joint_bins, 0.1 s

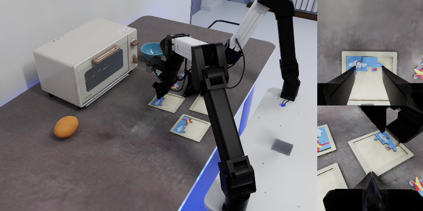R joints 20 105 40 23 -34 -29, 343 -77 14, 36 73 -57, 90 -45 0, 0. L joints -41 141 123 -61 -12 -45, 415 -16 33, 29 3 -96, 9 -100 0, 46. Camera -95 876 758, 40 -69 -61, -86 -51 0

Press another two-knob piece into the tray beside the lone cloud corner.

128 128 128 128 128 128 0 128 128 129 127 128 128 124
